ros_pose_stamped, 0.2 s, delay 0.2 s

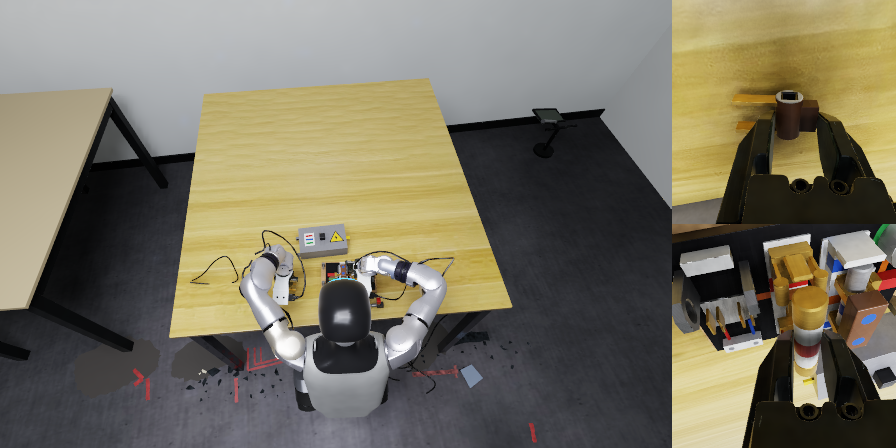R 311 -44 67, 34 24 -91, 2 97 26, 17. L 282 198 30, 0 11 -99, 8 99 11, 28. Camera -199 20 1181, 53 -1 -85, -3 -100 -1
right_pose: {position: {x: 0.3106, y: -0.0444, z: 0.0665}, orientation: {x: 0.032, y: 0.976, z: 0.126, w: 0.172}}
right_gripper: {position: 0.0168}
left_pose: {position: {x: 0.2821, y: 0.1976, z: 0.0296}, orientation: {x: -0.038, y: -0.998, z: -0.055, w: 0.001}}
left_gripper: {position: 0.0277}

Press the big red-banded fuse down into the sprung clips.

right_pose: {position: {x: 0.3087, y: -0.0457, z: 0.0592}, orientation: {x: 0.031, y: 0.977, z: 0.123, w: 0.168}}
right_gripper: {position: 0.0006}
left_pose: {position: {x: 0.2879, y: 0.1802, z: 0.0317}, orientation: {x: 0.222, y: -0.974, z: -0.045, w: 0.015}}
left_gripper: {position: 0.0151}
